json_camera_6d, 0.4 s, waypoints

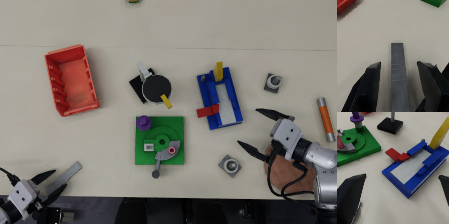R 190 35 760, -77 -38 50, 52 -83 17, 83. L -269 165 801, 66 -47 58, 66 73 -17, 41. Camera 851, 0 -21 -98
{"right": {"position": [0.190, 0.035, 0.760], "rotation": [-0.355, -0.397, -0.846, 0.524, -0.834, 0.172], "gripper": 0.083}, "left": {"position": [-0.269, 0.165, 0.801], "rotation": [0.345, -0.503, -0.792, 0.663, 0.728, -0.174], "gripper": 0.041}}

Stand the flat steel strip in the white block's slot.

{"right": {"position": [0.190, 0.035, 0.760], "rotation": [-0.355, -0.397, -0.846, 0.524, -0.834, 0.172], "gripper": 0.083}, "left": {"position": [-0.250, 0.155, 0.826], "rotation": [0.351, -0.507, -0.788, 0.670, 0.723, -0.167], "gripper": 0.041}}
